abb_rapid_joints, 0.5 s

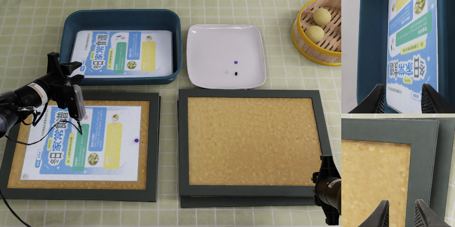R joints -15 55 -26 -1 45 74, 180 -350 90, 34 -9 -94, -94 -7 -33, 20. L joints 8 101 -54 79 -35 17, 458 247 121, 75 -43 -51, -57 -1 -82, 29. Camera 3 -7 866, 41 1 -91, 2 -100 0
T_ROB_R: MoveAbsJ [-15.4,54.5,-26.3,-1.5,44.9,73.6], vmax, fine, tool0;
T_ROB_R: g_MoveTo 20.5;
T_ROB_L: MoveAbsJ [7.7,101.4,-54.0,79.2,-34.6,17.1], vmax, fine, tool0;
T_ROB_L: g_MoveTo 29.3;

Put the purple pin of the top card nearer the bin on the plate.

T_ROB_R: MoveAbsJ [-11.7,58.1,-30.3,-1.6,46.0,70.9], vmax, fine, tool0;
T_ROB_R: g_MoveTo 20.2;
T_ROB_L: MoveAbsJ [7.8,101.0,-53.7,79.3,-34.7,17.1], vmax, fine, tool0;
T_ROB_L: g_MoveTo 30.1;
